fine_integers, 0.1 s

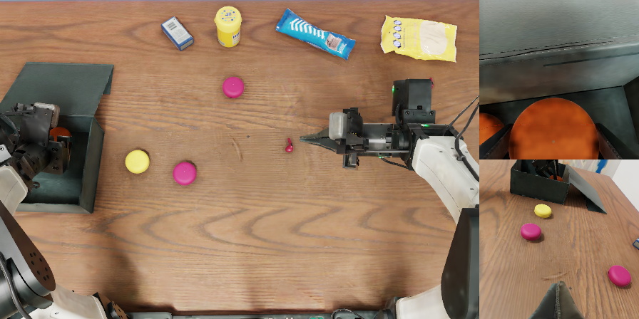R 326 -96 166, 15 94 -29, 97 -7 24, 0. L 372 394 53, 66 -11 -74, -18 -98 -1, 49. Camera 31 31 906, 33 -1 -94, -1 -100 1
32647,-9620,16566,-14123,-15656,-13007,0,37183,39439,5254,28712,-2619,11049,4887

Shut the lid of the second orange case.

32648,-9620,16566,-14123,-15656,-13008,0,37248,38823,2310,28688,-2468,10608,3776
